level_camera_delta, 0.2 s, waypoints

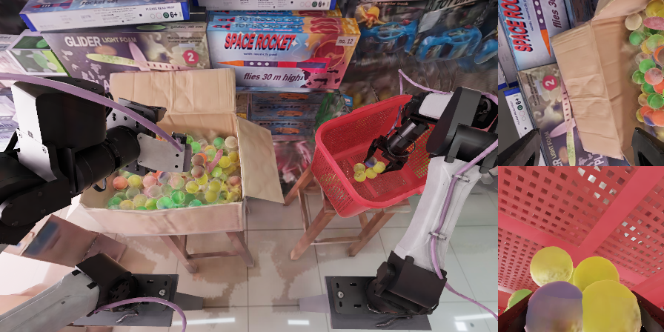R 425 678 414, -26 95 -15, 78 12 -62, 59. L -170 332 287, 24 53 81, -22 84 -49, 62. Camera 1421, -1 85 52, 100 1 0

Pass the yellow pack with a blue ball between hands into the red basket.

R500501494498500500460 L500500500500500500501
